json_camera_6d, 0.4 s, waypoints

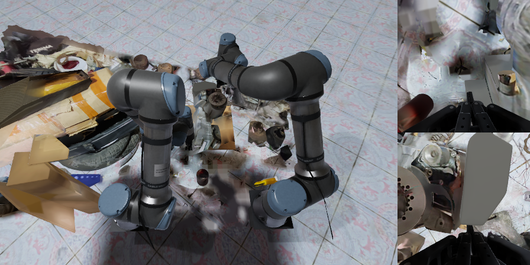R 119 -277 1246, -6 54 84, -33 -81 49, 0. L -51 96 1236, 7 63 77, 9 -77 63, 0. Camera 1206, -2 -51 -86
{"right": {"position": [0.119, -0.277, 1.246], "rotation": [-0.942, 0.247, -0.229, -0.331, -0.807, 0.490], "gripper": 0.000}, "left": {"position": [-0.051, 0.096, 1.236], "rotation": [-0.993, -0.024, 0.114, 0.091, -0.775, 0.626], "gripper": 0.000}}

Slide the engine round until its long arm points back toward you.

{"right": {"position": [0.112, -0.277, 1.243], "rotation": [-0.941, 0.248, -0.230, -0.332, -0.808, 0.487], "gripper": 0.000}, "left": {"position": [-0.049, 0.101, 1.239], "rotation": [-0.993, -0.028, 0.114, 0.094, -0.774, 0.626], "gripper": 0.000}}
